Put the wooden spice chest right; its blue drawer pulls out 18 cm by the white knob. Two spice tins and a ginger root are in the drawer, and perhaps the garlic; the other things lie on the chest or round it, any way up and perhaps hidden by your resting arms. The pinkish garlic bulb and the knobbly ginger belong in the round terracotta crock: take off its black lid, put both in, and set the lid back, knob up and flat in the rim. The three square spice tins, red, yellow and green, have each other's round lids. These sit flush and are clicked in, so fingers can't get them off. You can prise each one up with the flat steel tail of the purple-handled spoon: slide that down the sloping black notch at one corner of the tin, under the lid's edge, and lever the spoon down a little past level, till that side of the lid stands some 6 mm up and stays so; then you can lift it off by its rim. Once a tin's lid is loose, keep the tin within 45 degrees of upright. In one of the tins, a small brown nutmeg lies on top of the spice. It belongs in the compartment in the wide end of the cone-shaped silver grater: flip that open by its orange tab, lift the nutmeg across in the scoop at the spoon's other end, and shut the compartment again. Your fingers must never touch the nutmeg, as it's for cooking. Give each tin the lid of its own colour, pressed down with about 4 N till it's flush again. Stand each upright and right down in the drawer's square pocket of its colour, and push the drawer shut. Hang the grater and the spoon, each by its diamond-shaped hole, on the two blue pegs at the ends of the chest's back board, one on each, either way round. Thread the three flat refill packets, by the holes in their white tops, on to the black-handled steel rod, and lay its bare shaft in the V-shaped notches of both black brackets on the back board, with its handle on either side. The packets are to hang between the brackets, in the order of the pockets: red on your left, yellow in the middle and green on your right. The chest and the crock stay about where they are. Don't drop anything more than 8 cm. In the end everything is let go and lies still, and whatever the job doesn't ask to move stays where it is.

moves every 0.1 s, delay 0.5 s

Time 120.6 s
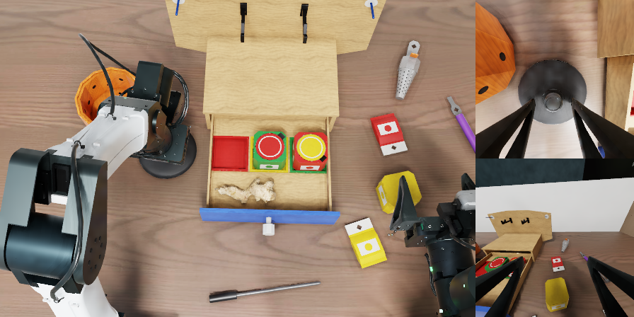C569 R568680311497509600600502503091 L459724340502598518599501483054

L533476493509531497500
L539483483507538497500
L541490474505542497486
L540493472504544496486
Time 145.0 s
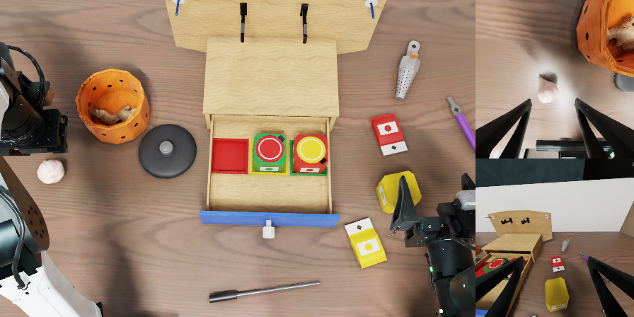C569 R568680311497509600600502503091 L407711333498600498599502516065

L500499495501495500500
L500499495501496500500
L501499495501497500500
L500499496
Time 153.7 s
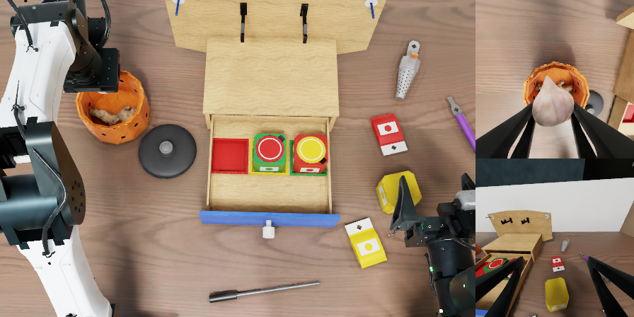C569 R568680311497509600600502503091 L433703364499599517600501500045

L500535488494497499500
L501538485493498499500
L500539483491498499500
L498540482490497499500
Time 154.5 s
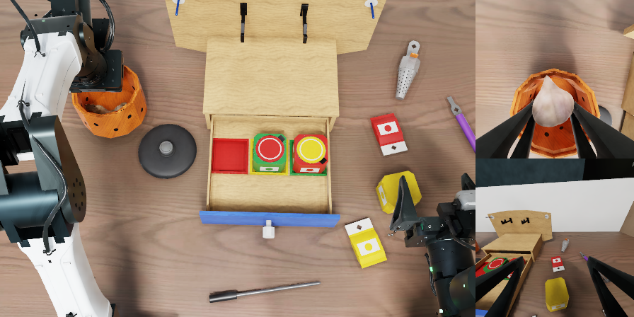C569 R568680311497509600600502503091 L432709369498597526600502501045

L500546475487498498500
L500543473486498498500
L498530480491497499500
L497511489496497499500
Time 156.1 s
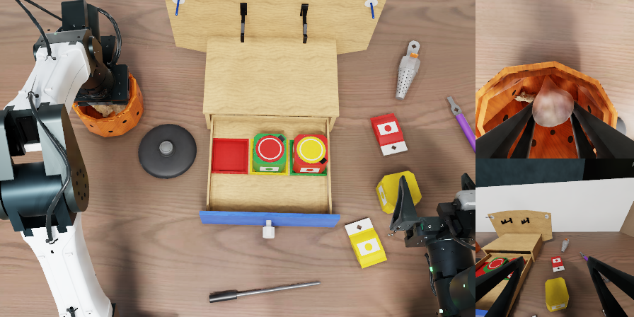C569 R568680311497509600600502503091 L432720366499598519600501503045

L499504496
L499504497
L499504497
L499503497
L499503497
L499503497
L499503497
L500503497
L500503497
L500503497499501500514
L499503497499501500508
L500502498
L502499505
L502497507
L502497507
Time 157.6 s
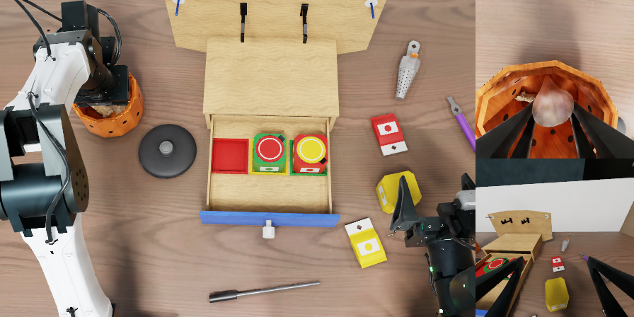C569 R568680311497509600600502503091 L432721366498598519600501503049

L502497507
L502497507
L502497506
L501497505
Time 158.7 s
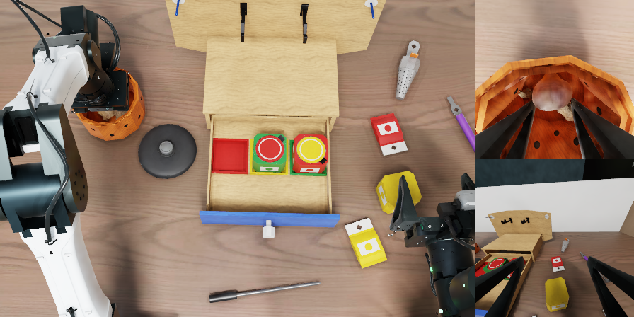C569 R568680311497509600600502503091 L431722363498599516600502503053

L500497504
L500497503
L500496502
L500497502
L499497502
L499497502
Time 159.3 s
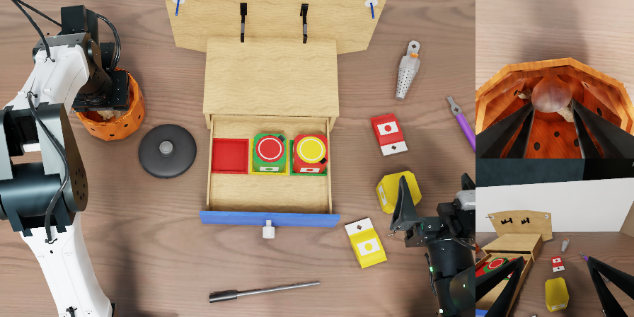C569 R568680311497509600600502503091 L431722364498599516600501503053

L500497502
L500497501
L499497501
L499498501
L499498501
L500498501
L500498501
L500498501
L499498501
L499498500
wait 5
L500489504502499500500
L500480508504499501500
L499473507504499501500
L499471503
L500471501
L500472500
L500471500
L500469500
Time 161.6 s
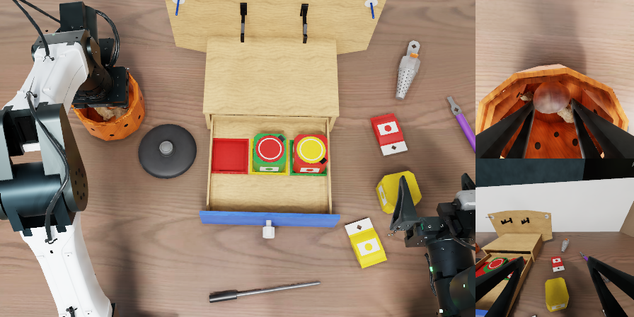C569 R568680311497509600600502503091 L431719366498598518600501503053

L500468498501500500500
L500468495500500500500
L512473488501502500500
L523478483502504500500
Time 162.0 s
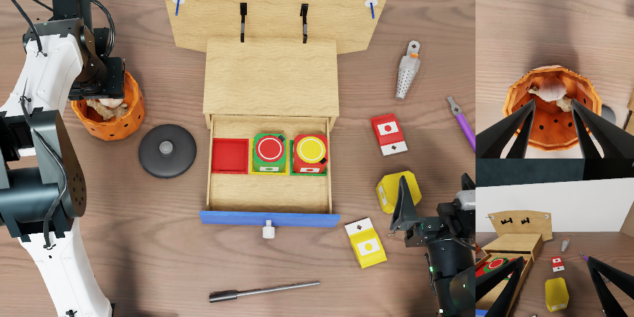C569 R568680311497509600600502503091 L431712366498598519600501503053

L541488468501507500500
L553500456500509500500
L557508448498510500500
L555510447497509500500
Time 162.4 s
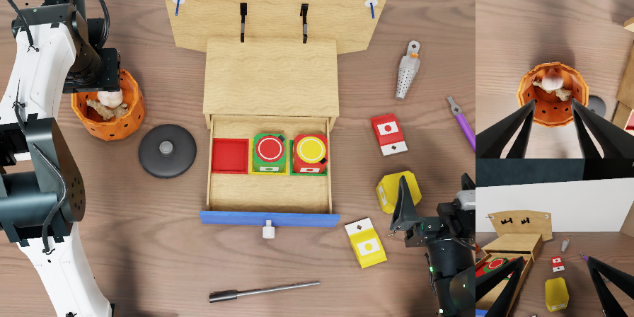C569 R568680311497509600600502503091 L432703365498598519600501503053

L542528456496508501500
L531546464496506501500
L513553473494503502500
L503547478492501502500
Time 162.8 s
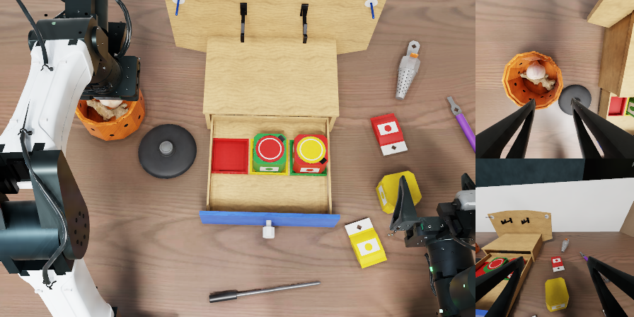C569 R568680311497509600600502503091 L447698354501597523600501493053

L498530487494500502500
L498524487494500502500
L498522486493500503500
L498520487493500503500
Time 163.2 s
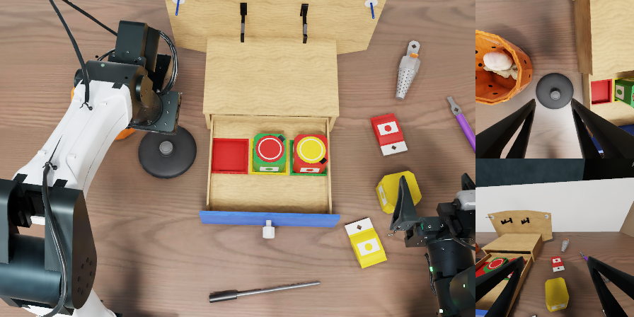C569 R568680311497509600600502503091 L460707344504597524599500484053

L498519487493500502500
L498519487494500502500
L498517488494500502500
L499510493497500502500
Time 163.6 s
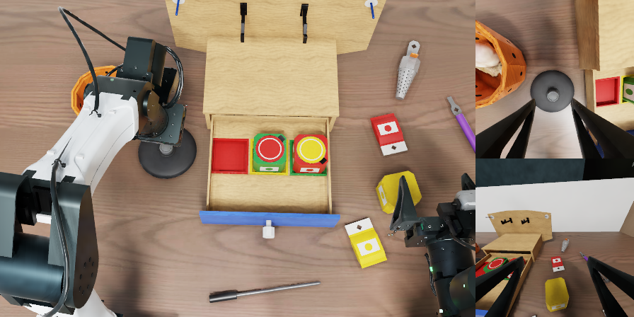C569 R568680311497509600600502503091 L460710344505597525599499484053

L500504498
hold
hold
hold
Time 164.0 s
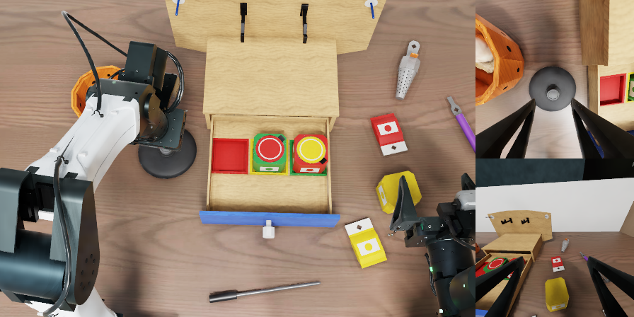C569 R568680311497509600600502503091 L460713342504598521599500484053

L500506499
L499513497499500500500
L499516496
L499517497
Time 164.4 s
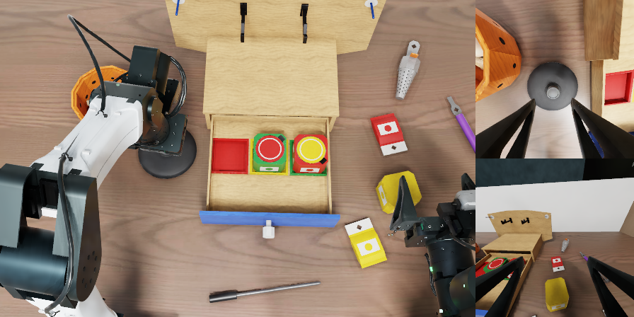C569 R568680311497509600600502503091 L460714341502598520599501484053

L499510499
L499508500
L499507501500501501500
L499509501
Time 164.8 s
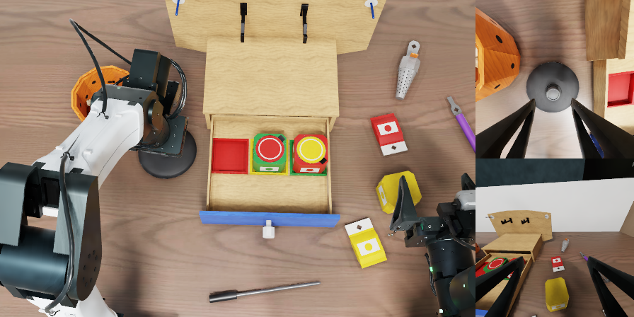C569 R568680311497509600600502503091 L459717341502598520599501484053

L499507499
L499507501
L500506503501501500500
L500507504
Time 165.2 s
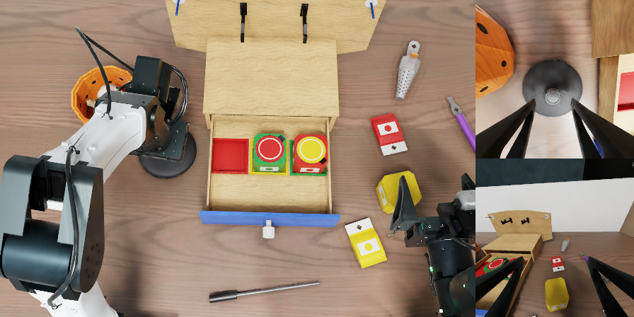C569 R568680311497509600600502503091 L459720340502598519599501484053

L500505502
L500503501
hold
hold
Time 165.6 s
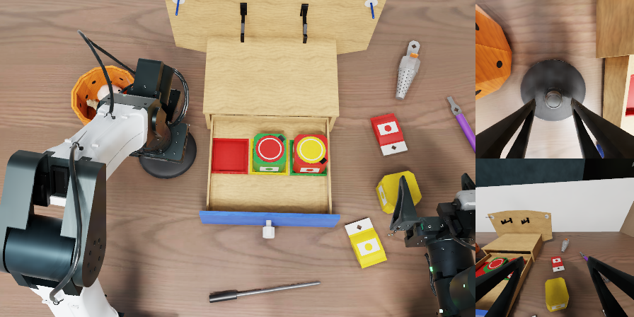C569 R568680311497509600600502503091 L459723341501598519599502484053

L500500501501501500460
L500500501500501500460
L500500499500501500468
L499500500500501500469
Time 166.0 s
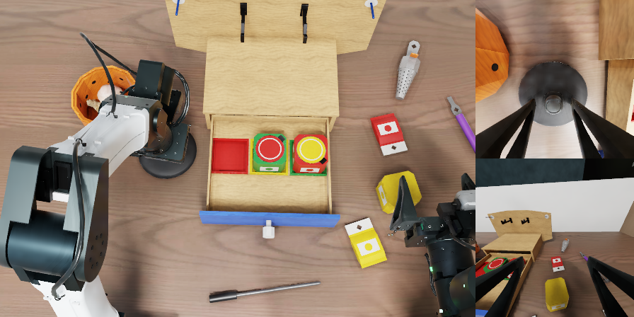C569 R568680311497509600600502503091 L459724341501598519599502484053

L499502499499501500475
L499502499499500500475
L499502499499500500475
L499502499
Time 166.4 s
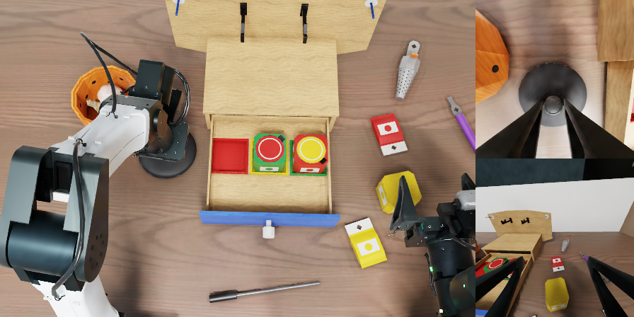C569 R568680311497509600600502503091 L460724342501598520599502484025

hold
hold
hold
hold
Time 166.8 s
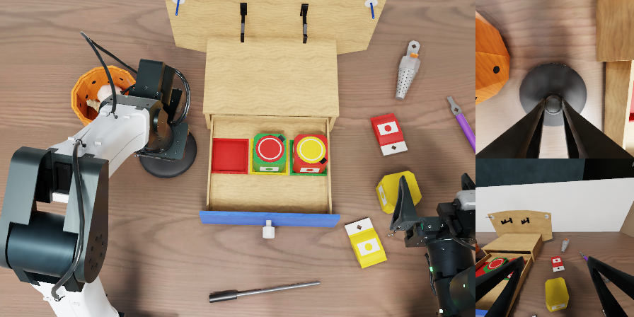C569 R568680311497509600600502503091 L460724342501598520598502483025

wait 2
L501493504502500499490
L502485509504500499490
L498476509504499499490
L494468509504497498490
L492454513506495498490
L491442517508493497490
L492435523510492497490
L493436525510491498490
L490442525510490498490
L486445525510489498490
L475454532511488498490
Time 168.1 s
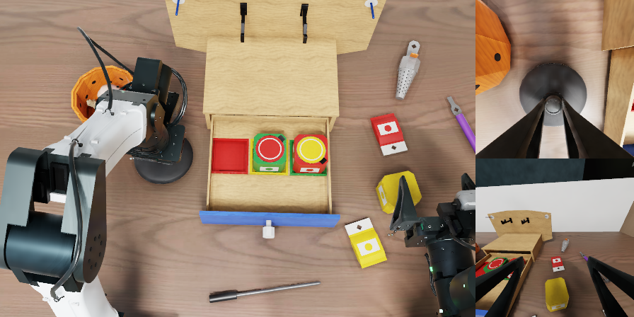C569 R568680311497509600600502503091 L457720338500599512599502484025

L466463538511488498490
L459473542510488499490
L455481540507488500490
L459485535505490500490
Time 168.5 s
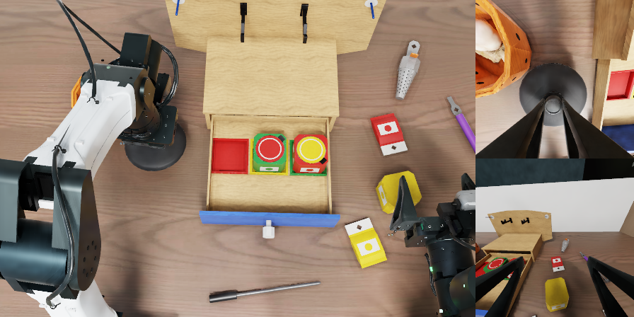C569 R568680311497509600600502503091 L455709342499599512599502490025

L461485535505492501490
L469485532505494501490
L476487528505495501490
L486486519505497500490
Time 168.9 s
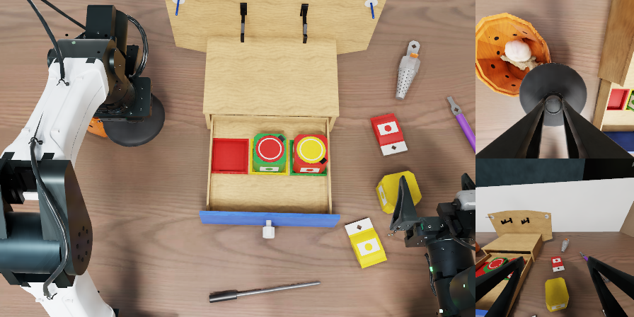C569 R568680311497509600600502503091 L443704352499599517600501503025

L491483513506498500490
L493483510506498501490
L494483509506498501490
L494483509506498501490
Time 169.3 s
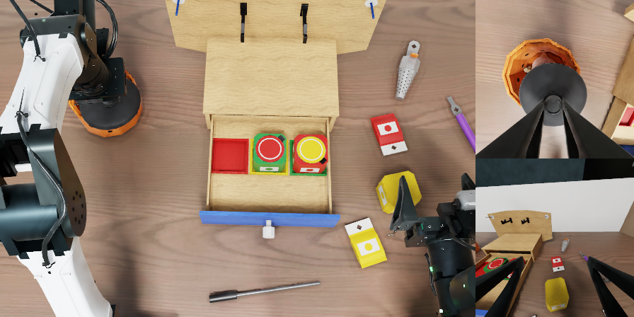C569 R568680311497509600600502503091 L433705360497599515600501510025

L494483509506498501490
L495483509505499501490
L496485507505499500490
L498489504503499500490
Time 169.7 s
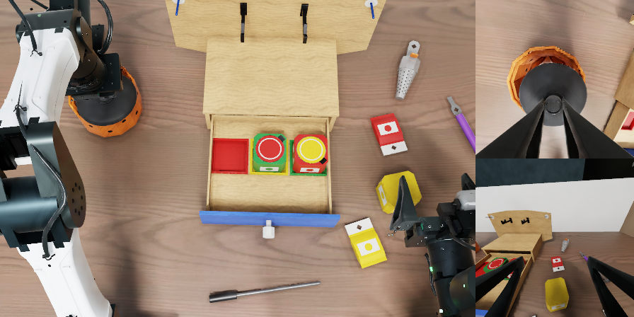C569 R568680311497509600600502503091 L433706361497599515599501510025

L499493501
L500493501
L501493501
L501494500
L501495500
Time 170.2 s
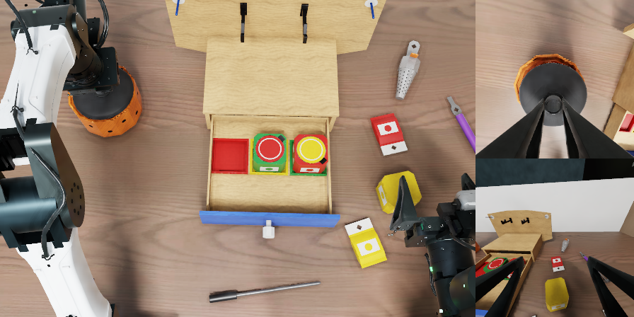C569 R568680311497509600600502503091 L431703363497598518599501511025

L501496500
L501497499
L500499499
hold
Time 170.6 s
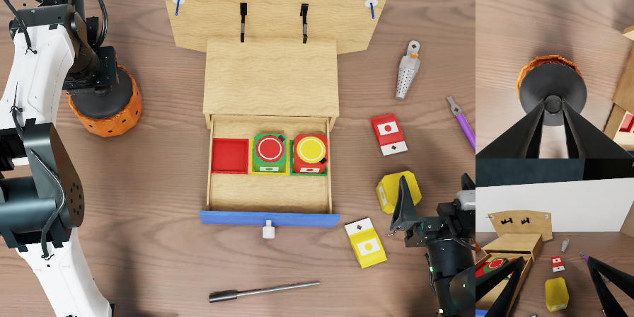C569 R568680311497509600600502503091 L431703364497598519599501511025

hold
hold
hold
L498505500501499500490
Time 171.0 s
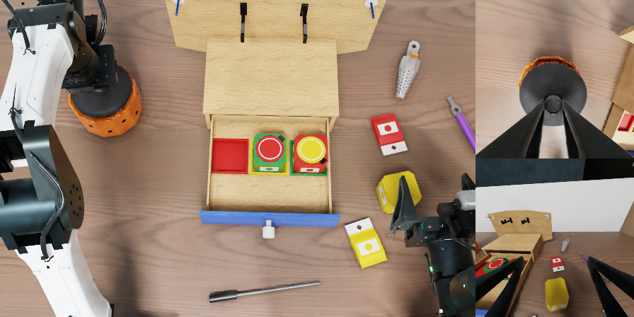C569 R568680311497509600600502503091 L431702364497598520599501511025

L497509500
L496511499501499500490
L497515495500499499490
L497516495
L498515494
L499514495499500500490
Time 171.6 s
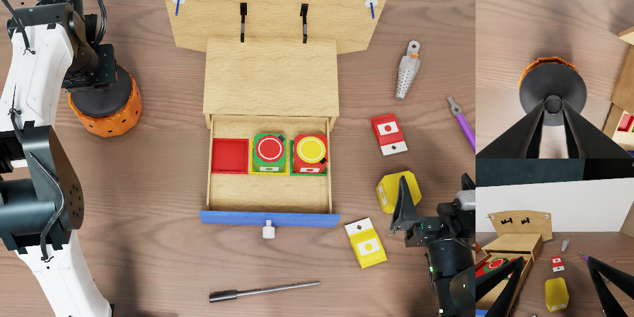C569 R568680311497509600600502503091 L431701365497597523599501512025

L501516495
L501517493
L501514493
L501512493
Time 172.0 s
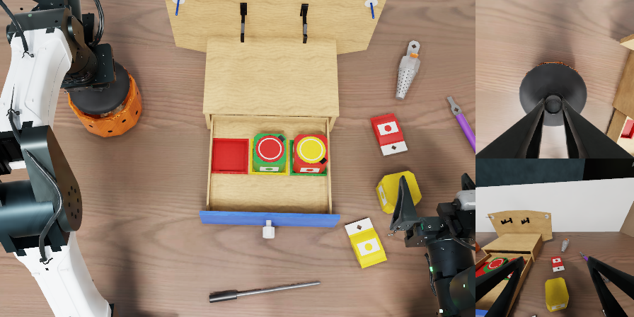C569 R568680311497509600600502503091 L429702366496597525599501513025

L501511494
L501511494
L501510494
L501510494
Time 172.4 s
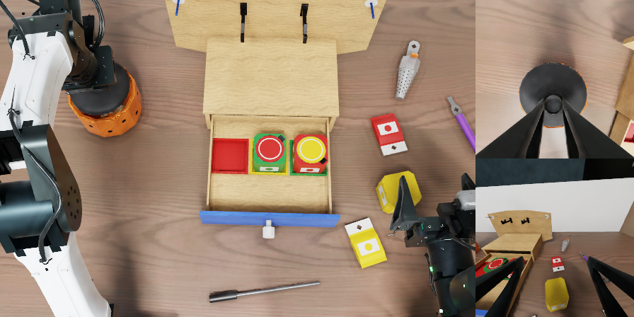C569 R568680311497509600600502503091 L429704366496597525599501513025

L501508495
L500506497
L500505498
L500504498
L500504498
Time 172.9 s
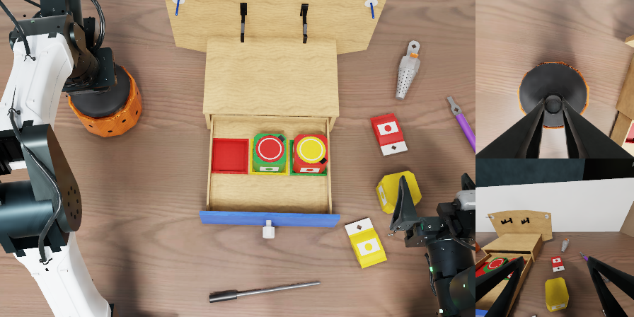C569 R568680311497509600600502503091 L429706365496597525599501513025

L500504498
L500504498
L500504498
L500504498
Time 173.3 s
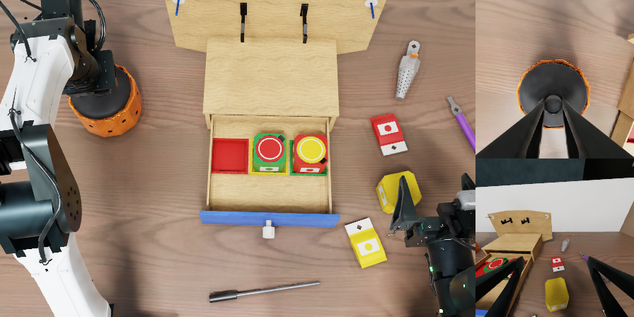C569 R568680311497509600600502503091 L429706365496597525599501513025

L500504498
L500504498
L500504498
L500504498498500499530
L500504498498500499530
L500503499499500499523
L500500503
L501500503
L501500503
L501500503
L501499503
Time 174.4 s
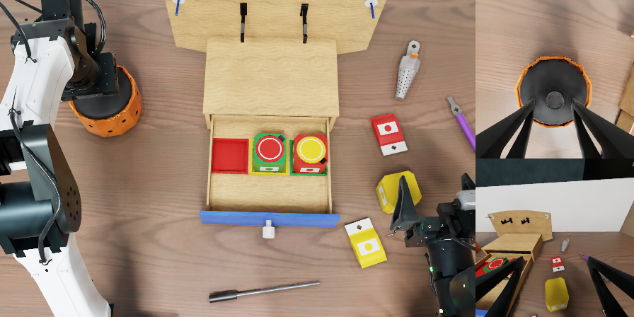C569 R568680311497509600600502503091 L429707364496597523599501513054

L501498503
L500497503
L500497503
L500498503
L499498503
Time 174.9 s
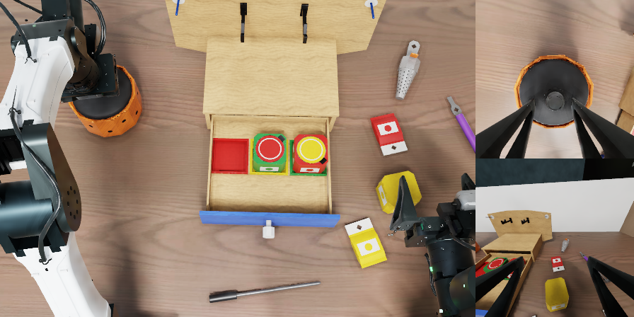C569 R568680311497509600600502503091 L429707364497597522599501513054

L499498503
L500498502
L500498502
L500497502
L500497502
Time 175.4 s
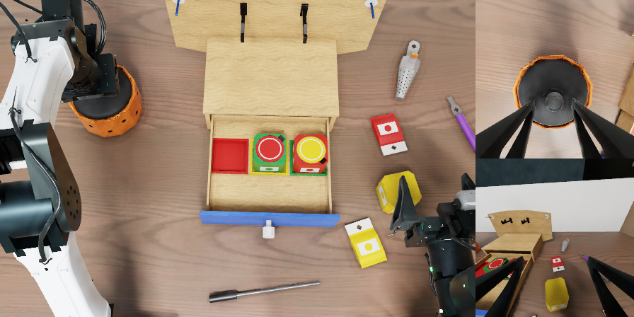C569 R568680311497509600600502503091 L430707364497597523599500513054

L500498502
hold
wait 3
L500500500500500501460
L500500500500500501460
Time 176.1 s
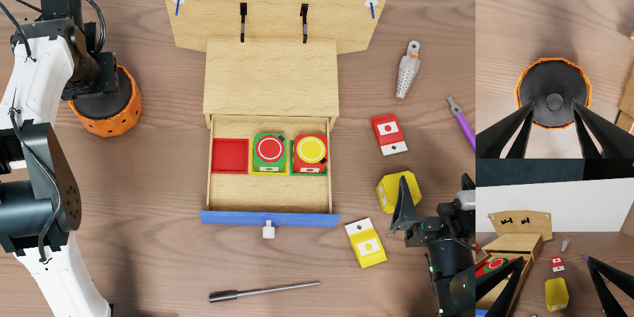C569 R568680311497509600600502503091 L430707364497597524599500513054

L500500500500500501467
L499500499500500501475
L499500499500500501475
L499500499500500501475
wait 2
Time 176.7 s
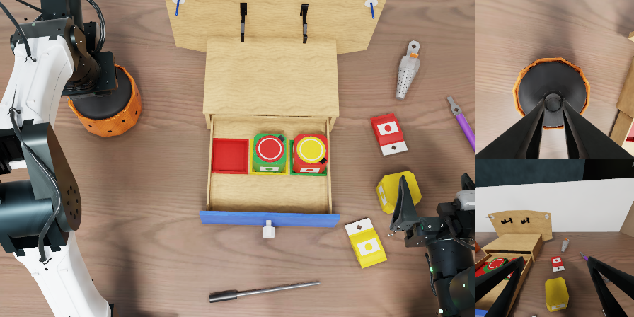C569 R568680311497509600600502503091 L430707365498597524599499513025

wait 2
L504501499499501500490
L508501500499502500490
L508501500
L509501500500502500490
L512501500500503499490
L513501500499503499490
L514501500499503499490
L516501501500504499490
L518501501500504498490
L517501501499504498490
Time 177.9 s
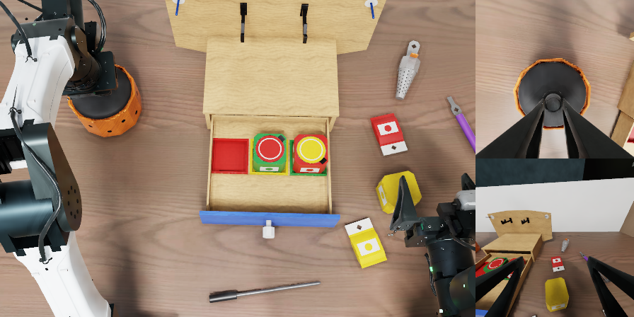C569 R568680311497509600600502503091 L430707365496597524599501513025

L517501500499504498490
L517501501500504498490
L516501500500504497490
L516502500499504497490
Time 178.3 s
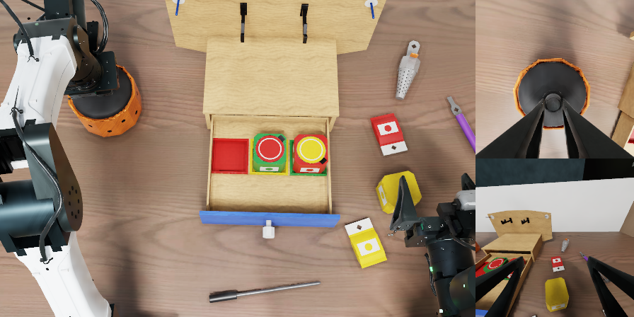C569 R568680311497509600600502503091 L430707365495597524599502512025

L516502500499504497490
L515502500500503497490
L510502500500502497490
L504502499
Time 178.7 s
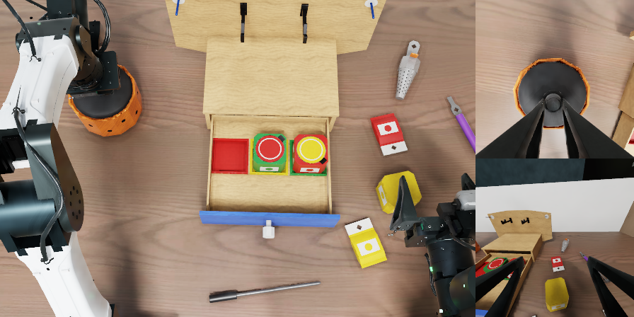C569 R568680311497509600600502503091 L430706365495597524599503512025

L500502498
L499502498
L498502498
L498502498
L497502498
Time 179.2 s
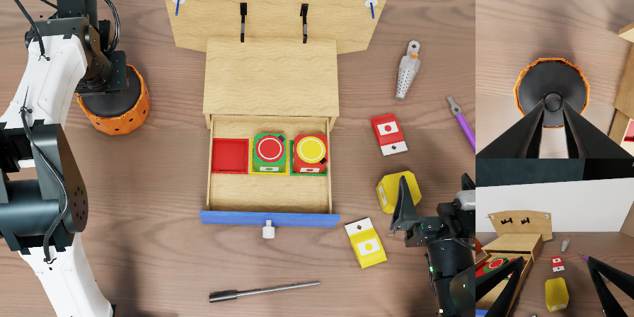C569 R568680311497509600600502503091 L435706365497597524600501508025

L497501498
L497501498
L498500499
hold
